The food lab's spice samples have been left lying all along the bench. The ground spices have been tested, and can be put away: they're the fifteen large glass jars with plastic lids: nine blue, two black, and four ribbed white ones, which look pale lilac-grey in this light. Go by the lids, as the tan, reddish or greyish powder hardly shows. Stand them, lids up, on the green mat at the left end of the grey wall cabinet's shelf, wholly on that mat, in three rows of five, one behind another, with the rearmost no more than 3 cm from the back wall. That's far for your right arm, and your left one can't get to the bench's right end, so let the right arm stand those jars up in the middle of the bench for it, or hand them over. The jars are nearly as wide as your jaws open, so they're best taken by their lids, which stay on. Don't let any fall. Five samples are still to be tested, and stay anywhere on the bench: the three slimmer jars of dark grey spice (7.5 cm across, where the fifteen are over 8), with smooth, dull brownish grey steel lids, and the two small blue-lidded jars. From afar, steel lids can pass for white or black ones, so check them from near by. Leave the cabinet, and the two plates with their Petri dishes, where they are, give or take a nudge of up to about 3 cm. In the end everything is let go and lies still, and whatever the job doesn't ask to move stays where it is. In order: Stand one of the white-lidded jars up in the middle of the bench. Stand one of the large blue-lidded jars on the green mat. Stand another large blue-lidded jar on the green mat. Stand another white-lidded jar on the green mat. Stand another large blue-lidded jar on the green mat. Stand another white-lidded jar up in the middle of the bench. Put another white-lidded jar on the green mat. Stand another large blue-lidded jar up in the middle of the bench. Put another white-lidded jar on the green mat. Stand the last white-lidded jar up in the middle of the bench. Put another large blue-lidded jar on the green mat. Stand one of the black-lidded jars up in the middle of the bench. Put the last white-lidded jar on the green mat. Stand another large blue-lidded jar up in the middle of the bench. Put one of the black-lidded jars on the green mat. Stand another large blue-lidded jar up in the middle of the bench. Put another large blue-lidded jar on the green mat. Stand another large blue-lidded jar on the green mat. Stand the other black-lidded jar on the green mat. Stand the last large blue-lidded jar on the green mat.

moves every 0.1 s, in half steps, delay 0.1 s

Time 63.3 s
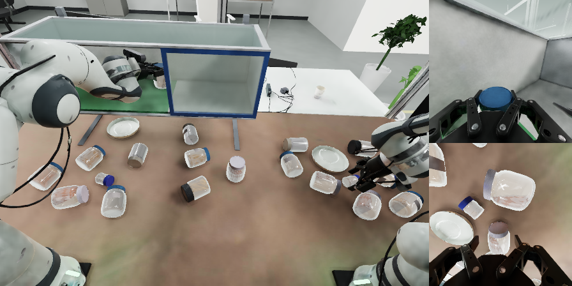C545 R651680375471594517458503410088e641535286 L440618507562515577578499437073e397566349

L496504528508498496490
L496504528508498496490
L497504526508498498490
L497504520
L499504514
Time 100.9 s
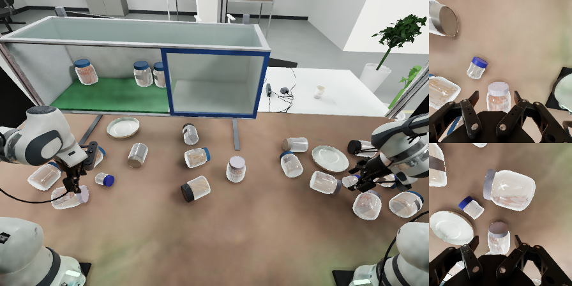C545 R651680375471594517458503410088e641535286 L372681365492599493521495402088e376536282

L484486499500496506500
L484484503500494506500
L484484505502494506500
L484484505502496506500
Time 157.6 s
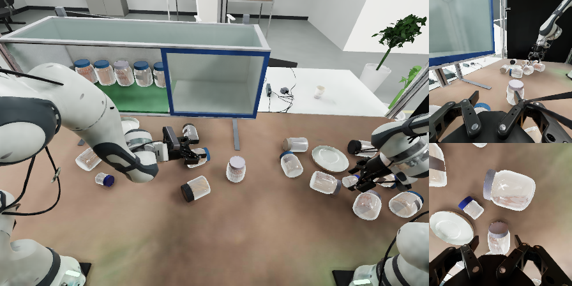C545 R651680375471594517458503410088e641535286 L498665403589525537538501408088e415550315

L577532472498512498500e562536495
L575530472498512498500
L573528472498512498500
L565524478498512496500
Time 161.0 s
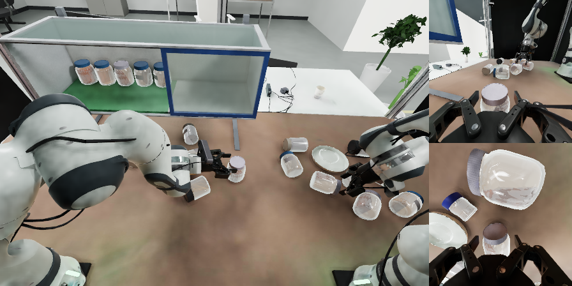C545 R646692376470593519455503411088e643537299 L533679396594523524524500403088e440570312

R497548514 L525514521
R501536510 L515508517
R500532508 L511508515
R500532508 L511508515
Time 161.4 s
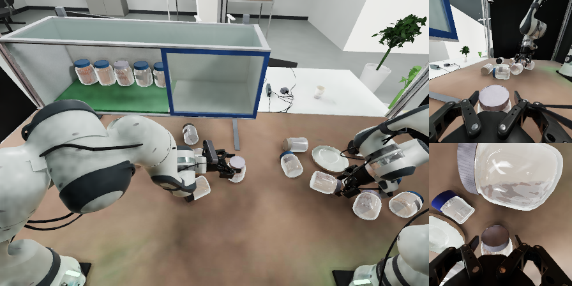C545 R645695377469593518455503411088e644539306 L537680397594524523524500403088e442573313

R498534506 L511508515
R500532504 L509508516
R500532504 L507508516
R500530504 L505508516
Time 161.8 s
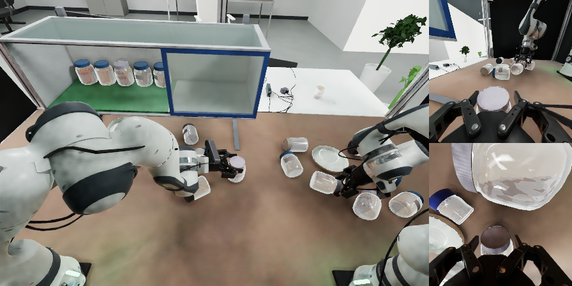C545 R645697378469593518455503411088e644540308 L539680398594524523524500403088e443574313

R502528504 L503506514
R502526502 L501506514
R504524502 L499506514
R504522502 L497504514
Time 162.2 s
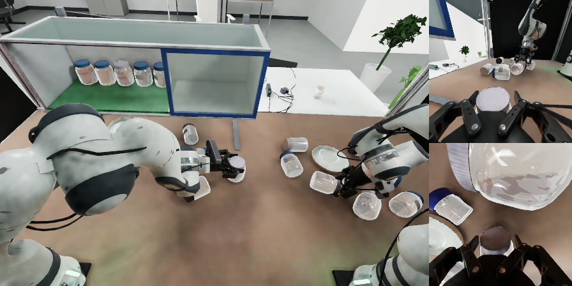C545 R644698378469593518455503411088e644540310 L540681398594524523524500403088e443575313

R504520502 L495504512
R504520500 L495504512
R502518500 L497502510
R502514500 L498500508
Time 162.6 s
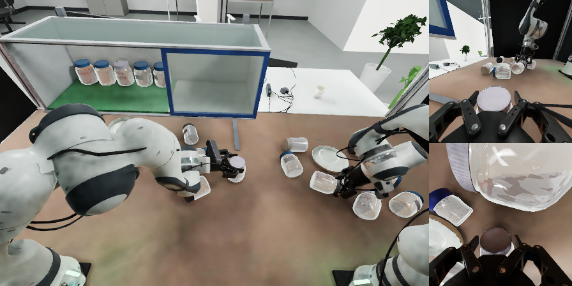C545 R645700378471594518456503410088e644541311 L539681399594525524525500403088e443575313

R502508502 L498498506
L498498504
hold
R500496500
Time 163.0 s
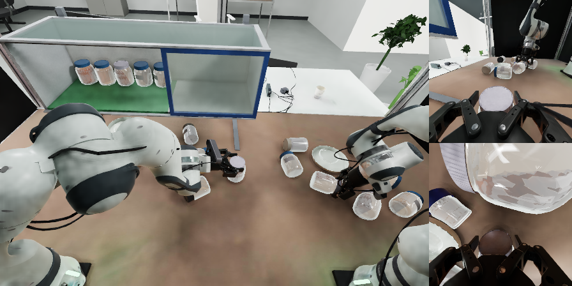C545 R645701378471594517456503410088e644542314 L539681400594525525525500403088e443575314

R500496498
R500496498
R500496498
R500496498
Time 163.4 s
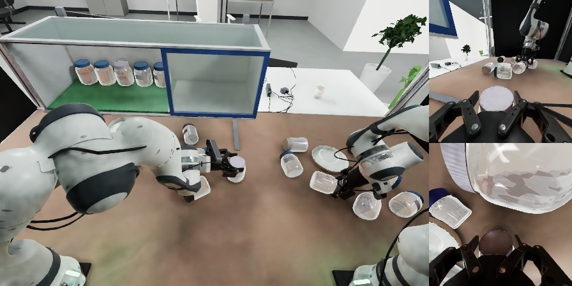C545 R645701378471594517456503410088e644542314 L539681400594525525525500403088e443575314

R500496498
R500496498
R500496498
R500496498
R500496498
R500496498
R500496498
R500496498
R500496498
R500496498
R500496498
R500496498502500500474 L500498498500500500474
R500496496502500500474 L500498498500500500474
R500498496500500500476 L500498498500500500475
R500500496500500500491 L498500498500500500491
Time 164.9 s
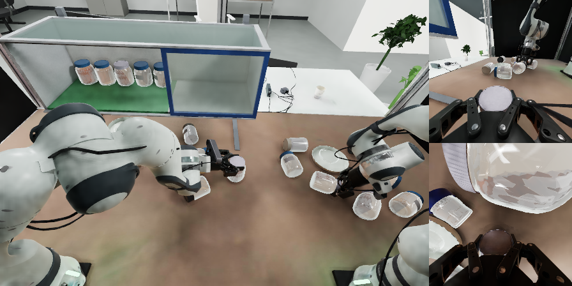C545 R645701378471594518456504410072e644541313 L539681400594525525525500403071e443575314

R500500500500500500491 L498500498500500500491
R500500500500500500491 L500500498500500500491
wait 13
R500496500498500498490 L496488498
R498494500 L494480498
R498490500496500492490 L480460501496496500490
R496484502493500488490 L466442504494496500490
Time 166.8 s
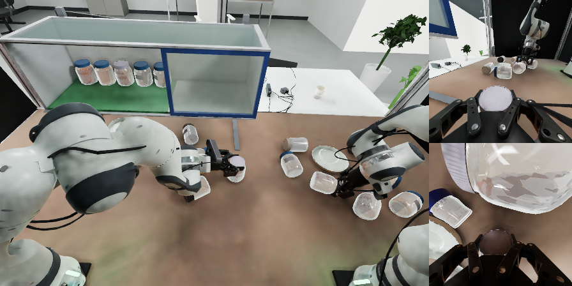C545 R645700378473595517456504410072e644541312 L538681400593526526527500404071e442573313

R494480502491502484490 L448422507490492499490
R490476503491502484490 L432410510488492497490
R490478503493502486490 L432416510486492497490
R490476505495502486490 L426420508486492497490
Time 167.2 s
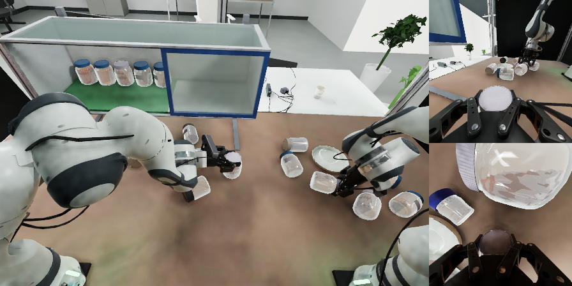C545 R644699378479597514456503410072e643540310 L532673402592527528530497405071e437566313

R494476504495502486490 L424424508484490497490
R494476506495502486490 L420424508482490497490
R496480506495502490490 L440436505486492497490
R496480506495502490490 L438432507486492495490
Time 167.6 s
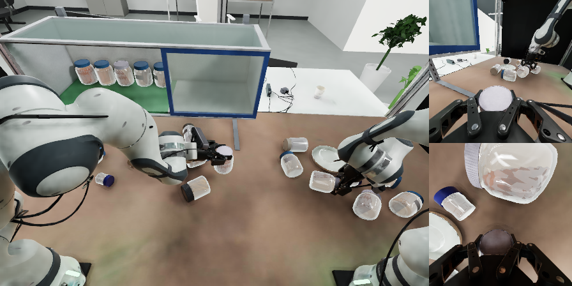C545 R643697378485598511456503410072e642539307 L521665403590530531535491407071e429558311

R498480506495502488490 L434432510486492495490
R496480506495502488490 L427428512484490495490
R494482504495502490490 L441436511488492495490
R492480504495502490490 L437430512488492493490
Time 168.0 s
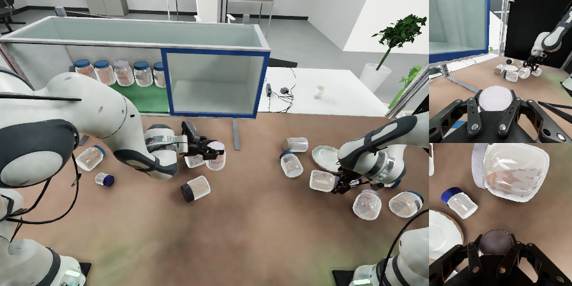C545 R643695379491599509456504410072e642539305 L511659404588532534540486409071e421551310

R492478504493502488490 L433428512486490493490
R492476504493502486490 L425424516483490491490
R496478506495502488490 L439432515487492491490
R497476510493502486490 L437426516487490491490
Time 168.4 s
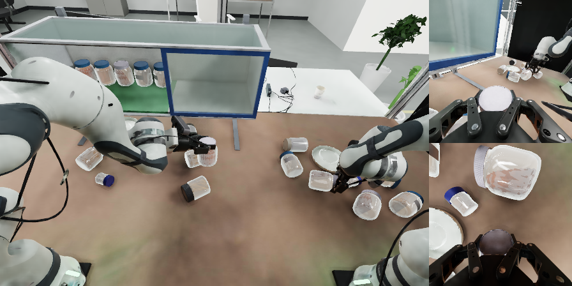C545 R642693378496600506457503410072e642538303 L502653405587534536544480412071e412546309

R497474512491502482490 L431426516487490491490
R495470514491504478490 L423422518485488491490
R495474518493504482490 L437428518489490491490
R491472521493502480490 L433424520491488490490
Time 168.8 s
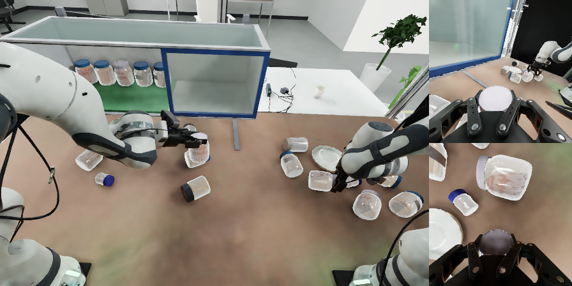C545 R641691377504600501456503410072e642537301 L492647407585536539549475416071e402542307

R491470521491502476490 L431422520491488488490
R491468523490502472490 L423418522489486489490
R493472524493502478490 L437426521491488488490
R493468524495500478490 L433422522493488488490
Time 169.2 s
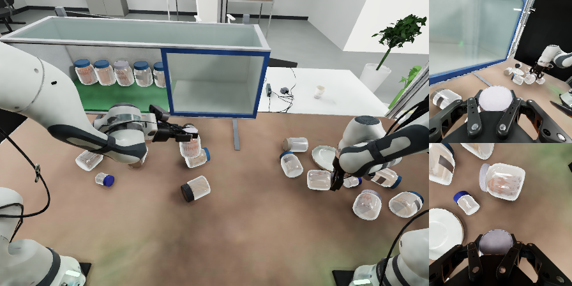C545 R639688378513599496456502410072e640537300 L482642408583537543554472421071e391538305

R495464520495498474490 L429420522493486488490
R495458518492498470490 L421416524491484488490
R495464520495498476490 L437424521493486488490
R495458518497496476490 L433420522495486488490
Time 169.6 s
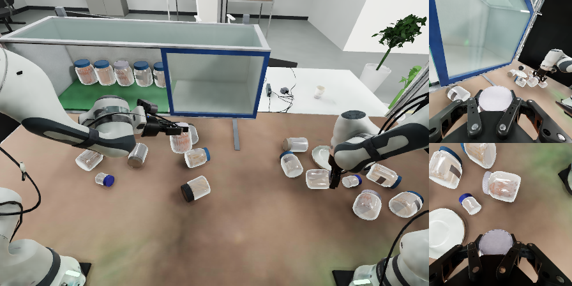C545 R637684377522597491457501410072e639537299 L473635410580538547559469426071e380537303

R499452514499494474490 L429420522497484488490e418498462
R501446510498492472490 L419416524497482488490e418500458
R501452512501492476490 L435426522497486490490
R498438506503488476490 L419414524499480490490
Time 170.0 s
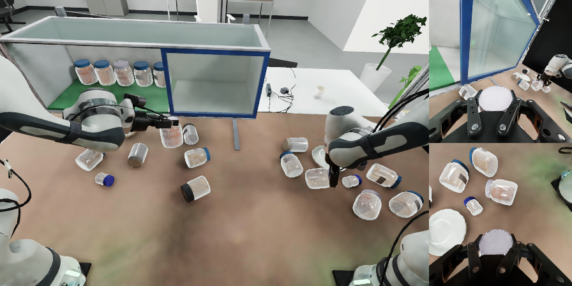C545 R635679376531594488461502408072e638537297 L462630412576538553564467431071e370537299

R500426498505482474490 L401402527499474490490
R496424496507480474490 L395400528499470490490
R488426501509480475490 L397396528501470490490
R486434501509480477490 L405400525503470488490
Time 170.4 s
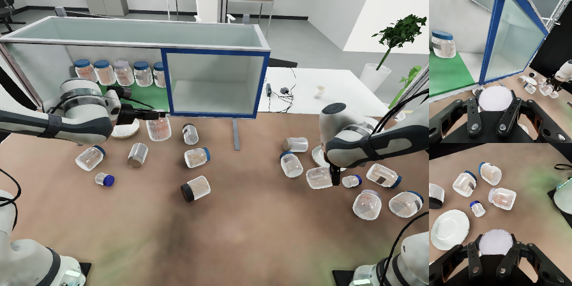C545 R633671374541591491469504405072e636536291 L448622415568540561573467440071e361537293

R494452504507486484490 L435420520503478488490
R484460509507484484490 L437426523507478490490
R477462513507480482490 L431432528508476492490e493502452
R465458516507476480490 L418428535510472495490e503500450
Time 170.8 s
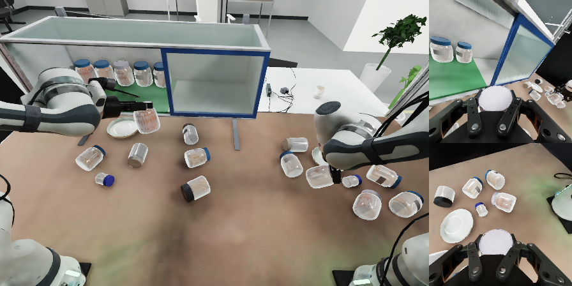C545 R630666372546588495477507403072e636536285 L438615416562538569578466448071e356538287

R469462518507482482490 L434434532510478495490
R457462526507482482490 L430434536512478493490
R448462535509480479490 L424434540514476493490
R436462542509478477490 L412432547516472493490
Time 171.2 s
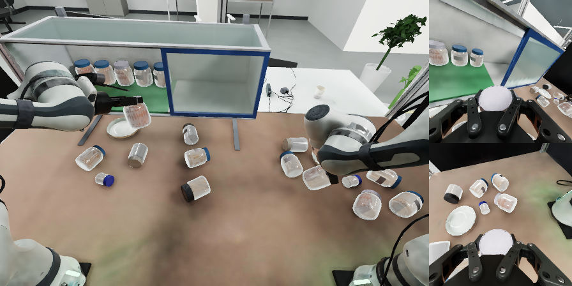C545 R624663371553585501488508401072e634536283 L428611419554537575584468456071e357538282

R444470539509482481490 L430436542514478493490
R436478544507482482490 L428436546516478493490
R429486550505482482490 L427436552518478493490
R417490555505480480490 L417434561522476493490
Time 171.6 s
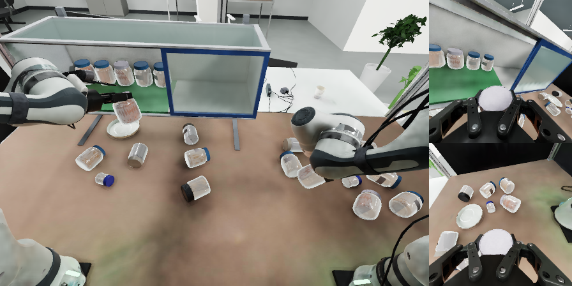C545 R615658372559580510501511401072e632536285 L415609423545534583589470465071e359538278

R429496550505484484490 L433436558520480493490e537494486
R423500552505484484490 L429442564522480495490e544492494
R421498554505482484490 L428452568524480495490
R411496557507480482490 L420462577526480495490
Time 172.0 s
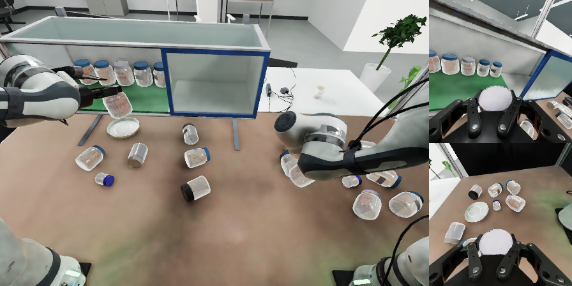C545 R606657375563576516512511401072e630537291 L405603428537527589591472470071e362538276

R425498550507484484490 L436474568520484495490
R421500550507484484490 L432482572520484497490e546488536
R417502555507482484490 L430482578524482497490e549488545
R409500559507480482490 L421482586526480497490
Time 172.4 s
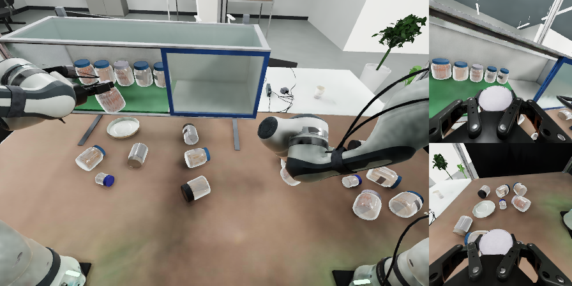C545 R598656377566571523521511403072e627538297 L397603433532521592593474473071e366537277

R423502552507486486490 L434486574522484497490
R419508553507484486490 L430488576520484499490
R417510557509482485490 L424484578522484499490
R409510561509480483490 L413480587524482501490
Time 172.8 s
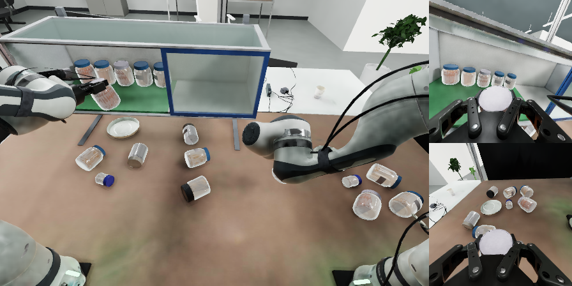C545 R588655381568567530531510406072e622541305 L389605440527514595595477477071e370536282

R423510552509484485490 L422478578522484499490e530496566
R419514553507484486490 L416480583518484501490e528498573
R415518555509482483490 L415482585518482503490
R407518559509480481490 L407482591518482503490
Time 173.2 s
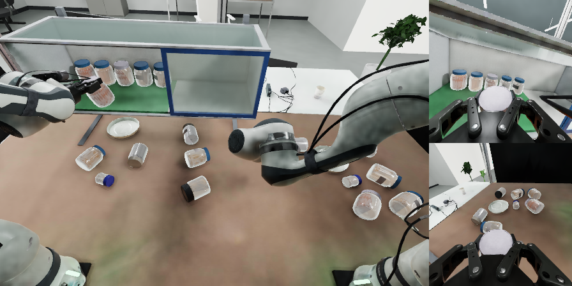C545 R578655385569562538541509409072e617545311 L378606446521508597596481481071e372536289

R423518550507484486490 L426482580516486501490
R421522550507484484490 L420484581512486503490
R419522557507480484490 L412484581508484506490
R411520561507476480490 L401482586508482508490
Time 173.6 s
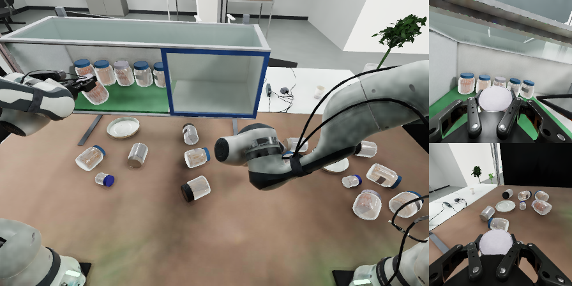C545 R568657388569557545550509414072e611550317 L370607452516506599598484485071e374536296

R427520552505482484490 L414480575508484506490
R425524552507482482490 L410486575502482506490
R421524554507480482490e428564530 L406488575498482508490
R413526559509476479490e421570526 L396490580493478510490
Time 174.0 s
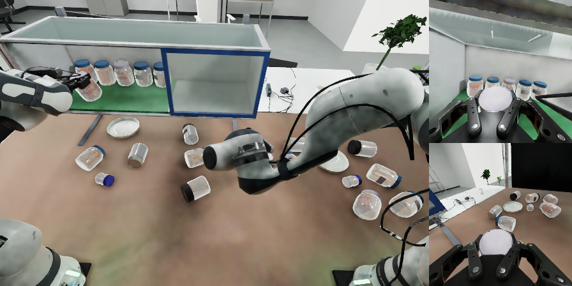C545 R559658392567552552558506419072e605555320 L360608459510507599599488491071e374537302

R429524550509482481490 L412486571494482508490
R429528548511482481490 L410490575492482508490
R427534550511480481490 L408494579489482511490
R421540554511478479490 L399498586485480511490
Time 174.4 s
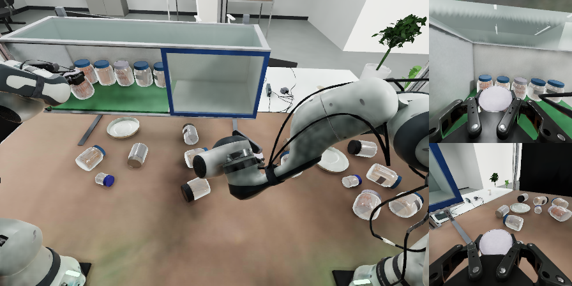C545 R548661395564547561568503426072e598561322 L348609465501516599600493500071e374538309

R438536545509484483490 L418494577490484509490
R446540541509488485490 L426496582492486508490
R454540539511490485490 L436500582492488506490
R458538538511490487490 L440502581492488504490
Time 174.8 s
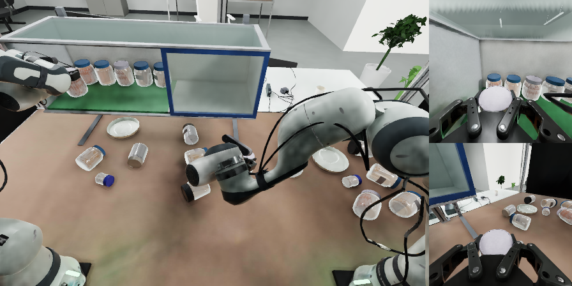C545 R542666398562544565572501430072e593567324 L340610472494522597600498506071e374541317

R462538536511490487490 L444500579494490502490
R470530532509492489490 L454496567498492500490
R476528529509494489490 L461496560
R480526529510494491490 L467496556
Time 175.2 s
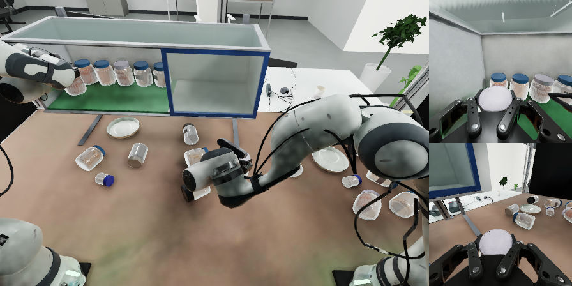C545 R540669399562543566573500432072e591570325 L337612477491525596600500509071e375543323

R482524529510494491490 L471494552
R481526527510494491490 L471492552e517526549
R481528527510494491490 L473492550502496500490e519526549
R479528527510494491490 L477492551
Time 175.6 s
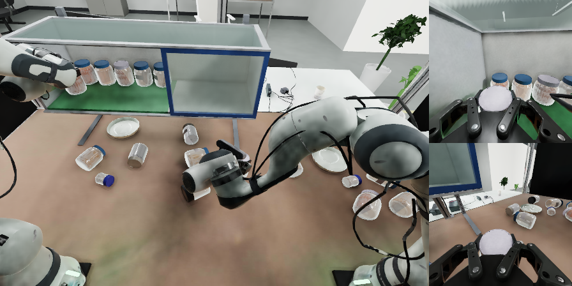C545 R539671399561542567574499432072e590571325 L335613480490526596599500510071e375545326

R479530527512494491490 L485492553
R481526525512494493490 L487490549
R481520525510496493490 L486490541
R483516525510496493490 L484488535
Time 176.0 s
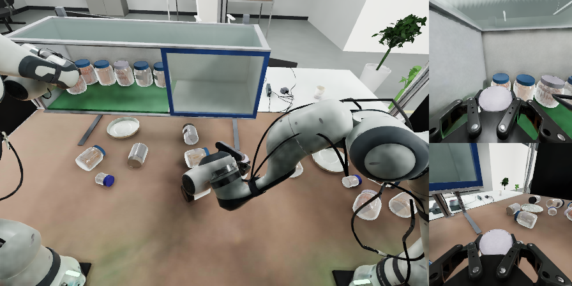C545 R539673399561541567574499433072e589573326 L335613482490526596599501510071e376546329

R483512525510496493490 L486486531
R485512525510496493490 L486484529
R485514523510496493490 L486484529
R489516519508498494490 L489488527
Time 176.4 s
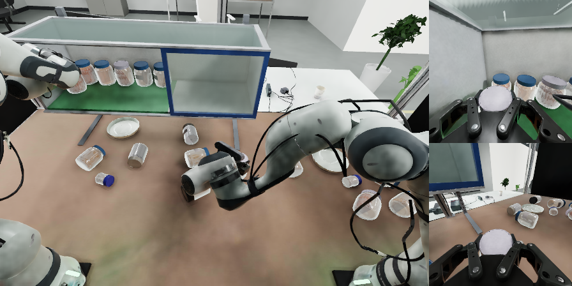C545 R538673401561540569575500434072e588574326 L334613484490525596599500511071e377547330

R493514510506498496490 L493492520
R496508506 L499496514
L500498506
R502494500
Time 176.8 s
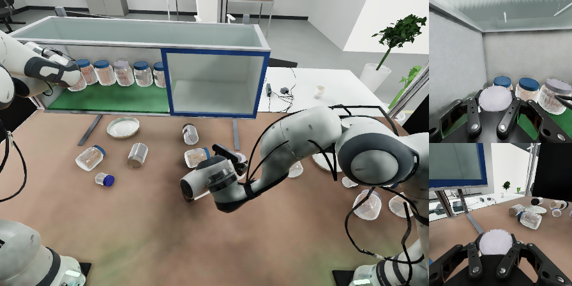C545 R537676403561537570576499435072e586577326 L333612487489525596599500511071e377549332

R502492500 L500498494
R502494498 L500498494
R504494498 L500498494
R504494498 L502498494
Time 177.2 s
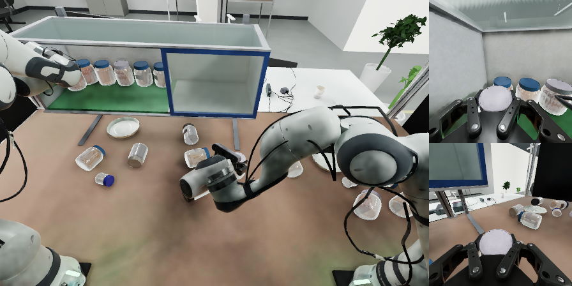C545 R536675403561537570575500434072e586578326 L333612487489525596599500511071e377549333

R504494498 L502498494
R504494498 L502498494
R504496498 L502498494
R504496496 L502498494
R506498496 L502498494
R506500496 L502498494
R504502496 L502498494
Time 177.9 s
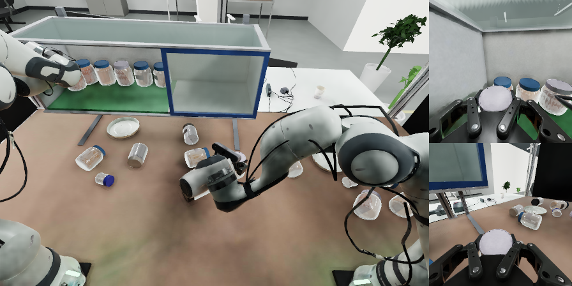C545 R537674403561536570576500435072e586577326 L333612487489525596599500511071e377549333

R504504498 L502498494
R502504500 L502498494
L502498496
hold
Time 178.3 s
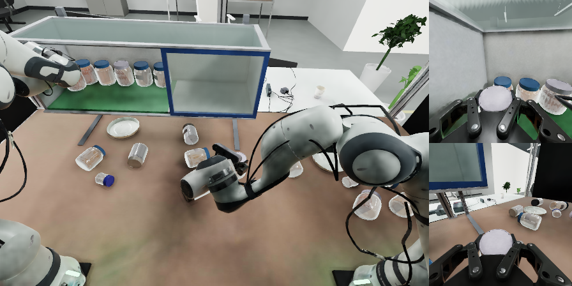C545 R537674402561536570576499435072e586577326 L333612486489525596599500511071e377548332

hold
hold
L502502502
L502502504
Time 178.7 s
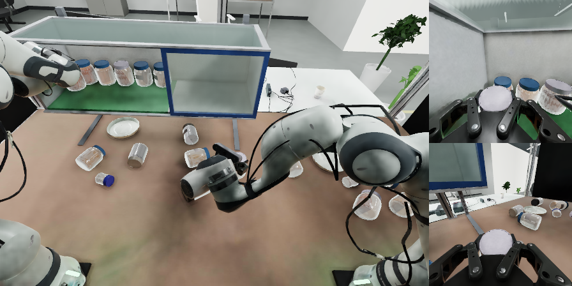C545 R537674403561536570576500435072e586577326 L332612486489525596599500511071e377548332

L502500504
hold
hold
hold
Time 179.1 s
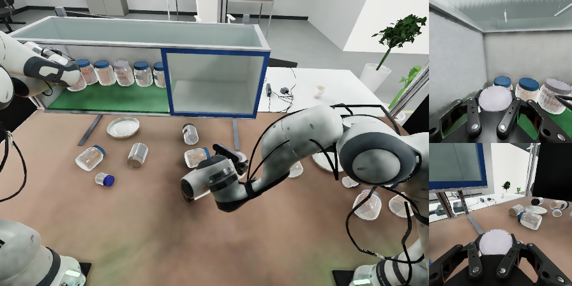C545 R537674403561537570576500435072e586577326 L333612486489525596599500511071e377548332

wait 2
R500504498 L499502512
R500506500 L499506524
R500516500 L500516528
R500524500 L498524532
R500524500 L494526530
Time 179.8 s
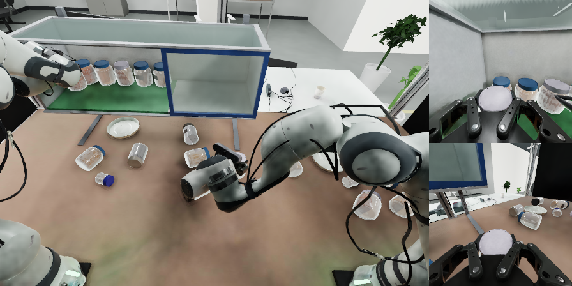C545 R537675402561537570576500435072e586577326 L334612487490525596599500510071e377549332

R500528502 L492528529
R498532502 L489528525e518522533
R498534504 L487526521e520522531
R498534504 L487522519
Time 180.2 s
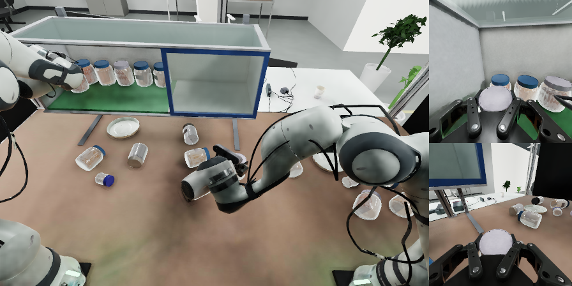C545 R537677402560537570576500435072e586577326 L334616488490525596600501510071e378550334

R496534506 L493522516
R496534508 L495524516
R494530508 L493520514
R495524510 L491514513504496496490
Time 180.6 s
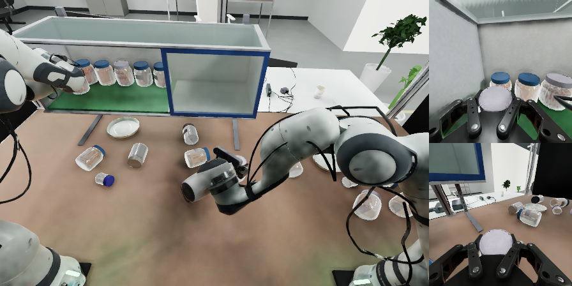C545 R538679401561538570576500435072e586578327 L334618489491525596600502509071e379551336

R493518510 L489510511504496496490
R493516512 L489508511504494496490
R493514512 L490508509502494496490
R493514512 L490508509502494496490
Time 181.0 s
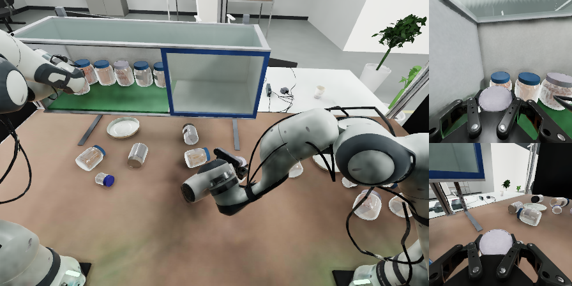C545 R538680401561538570576500435072e585579327 L334618489491525596600501509071e380551336

R491514511 L493508510
R490510509 L495508510
R490506505 L496508508
R494504500 L496508506
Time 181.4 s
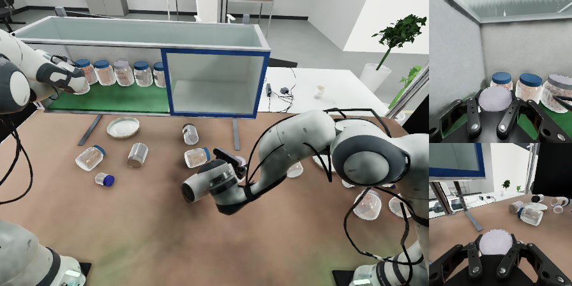C545 R537681403561537570575500434072e585580328 L333618490489524597599500511071e380552337

R498504498 L498510504
R500504496 L498510502
R500504496 L498510500
R500504498 L498510498
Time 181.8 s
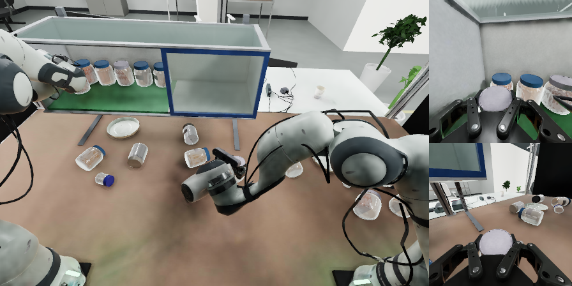C545 R537681403561537570576500435072e584581327 L333618491489523597599500511071e380552338

R500504498 L498508496
R502504498 L500508496
R502504498 L500508496
R502504498 L500508496
R502504498 L500508496
R502504498 L500508496
R502504498 L500508496
L500508496
L500508496
L500508496
L500508496
L500508496
R502502498498500500517 L500508496498500500517
R502502498498500500517 L500508496498500500517
R502502498498500500517 L500508496498500500517
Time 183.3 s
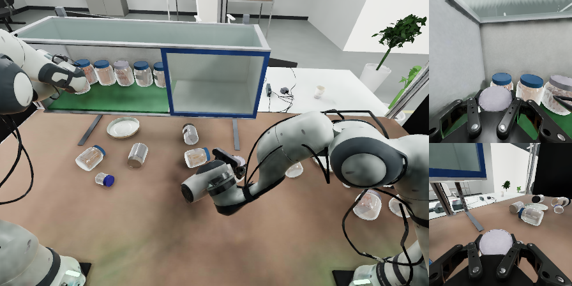C545 R537682403561537570576500435083e584581327 L333619490489524596599500511080e381553338

R500498498498500500505 L500504498500500500507
R498490502 L500490498
R496486502 L500480498
R498486502 L500476498
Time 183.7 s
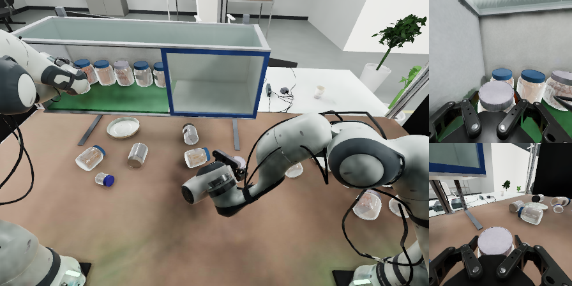C545 R537683402561537570576499435088e584582328 L333622490489526596599500512088e381553339

R498486504 L500476498
R502488502 L502480498
R502490502 L502486498
R504494500 L502492498
